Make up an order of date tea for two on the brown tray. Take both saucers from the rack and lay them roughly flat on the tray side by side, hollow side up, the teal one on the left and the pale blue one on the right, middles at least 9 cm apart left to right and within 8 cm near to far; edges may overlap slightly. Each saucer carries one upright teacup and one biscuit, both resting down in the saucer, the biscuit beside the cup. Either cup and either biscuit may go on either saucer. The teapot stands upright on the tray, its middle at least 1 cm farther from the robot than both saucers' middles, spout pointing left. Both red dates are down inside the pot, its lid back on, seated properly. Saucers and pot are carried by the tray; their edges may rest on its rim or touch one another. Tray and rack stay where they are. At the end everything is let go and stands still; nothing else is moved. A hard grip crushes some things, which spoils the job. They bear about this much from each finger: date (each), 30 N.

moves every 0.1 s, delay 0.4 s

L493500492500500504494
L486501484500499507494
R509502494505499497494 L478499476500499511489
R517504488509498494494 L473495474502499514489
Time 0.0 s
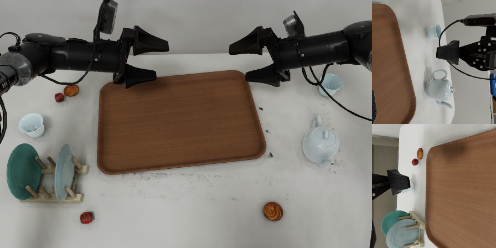C556 R526627378412545518547588511100 L485623377594528519531406485100

R527504482515496490500 L472495472502500515489
R534500481519496488500 L472496471502500515489
R537500480521495487500 L472497470502500515489
R537501480521495487500 L471497470501499515489
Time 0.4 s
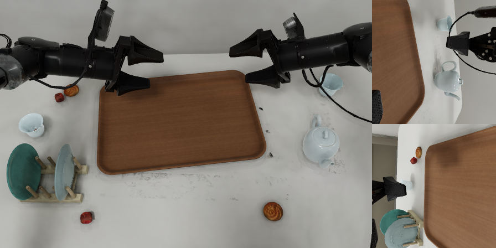C556 R526629376413546518548587512096 L480625371591536519539408488088

R537502480520495486500 L471497471501499515489
R536502479519495486500 L471498471501499516489
R536502479517494486500 L471498471500499516489
R536502478515494486500 L471499470500498516489
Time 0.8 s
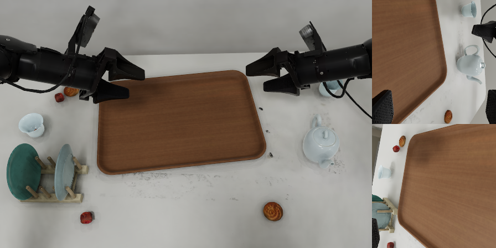C556 R536631369418552522557577528094 L471624361584551519553416487071

R536502478513494485500 L471499470500498515489
R536502478511494485500 L471499471500498515489
R536503478509494484500 L471499471500498515489
R537503477508494484500 L470499471500498516489
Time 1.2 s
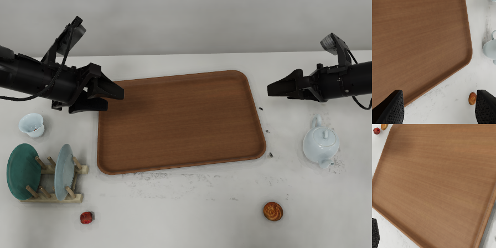C556 R547633361424559527564562545094 L462624351574565519567427487054

R537503476506494484500 L470499471501498516489
R536504476505494484500 L470499471501498515493
R534503478503495484500 L472499473501498514500
R530503481503496486500 L476499477500498512500
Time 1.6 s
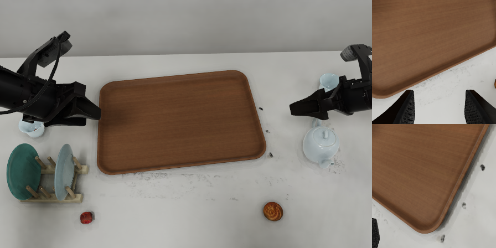C556 R558634354433568528570546555094 L452623341562576519579440487037

R525502484502497488500 L480499481500499511500
R517501490502498492500 L486498488500499507500
R514500492502498494500 L489498490500499505500
R513499492502498494500 L490499490500499505500
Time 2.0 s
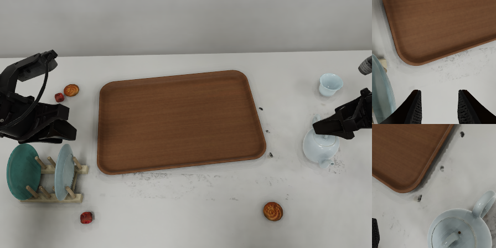C556 R569636346443578527572532561094 L443623331548585520588453488028

R513499492502498494500 L491499490500499505500
R512499493502498495500 L491499491500499504500
R512499494501499495500 L492498491500499503500
R511499495501499495500 L493498491500499503500
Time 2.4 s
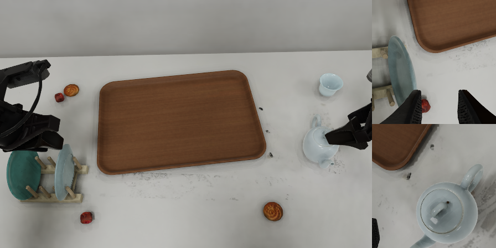C556 R574637342449582526573525564094 L439623327541589520591461488028

R511499495501499495500 L493499491500499503500
R510499495502499496500 L494499493500499503500
R508499497502500497500 L496499495
R505498498 L497498497
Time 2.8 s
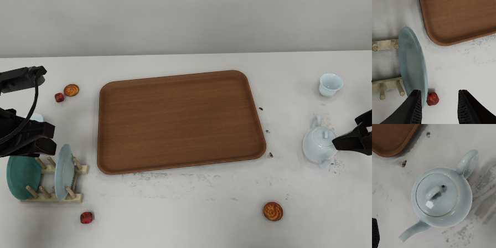C556 R577637340452584525573522565094 L436623324537591521593465488028

R504497499 L498498497
R503497500 L499499498
R503498500 L499499498
R503498500 L499499498
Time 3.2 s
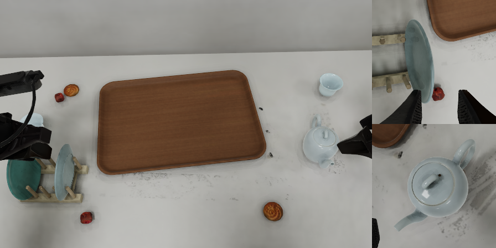C556 R579637338455586525573519566094 L434623322534592521594467489028

R503498500 L500499498
R502499500
hold
hold
hold
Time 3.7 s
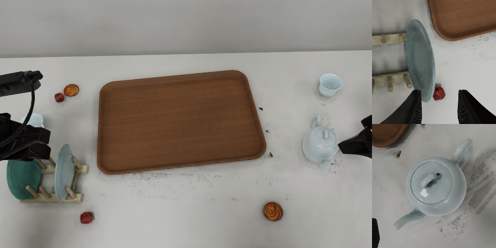C556 R580637338456586526573518566094 L434623322534592521594468489028

R495507502 L503509500500501500500
R491515505 L505518501500503500500
R485523508499500501500 L508528503
R481529511 L510534508
R479533511 L511533509
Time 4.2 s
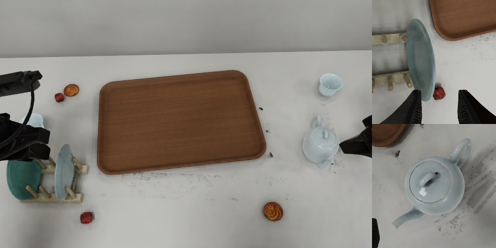C556 R580637338456586526573517566094 L434623322534592521594468489028

R479534511 L511530509
R481530509 L509523508
R483527508 L507519508
R486521506 L505512506
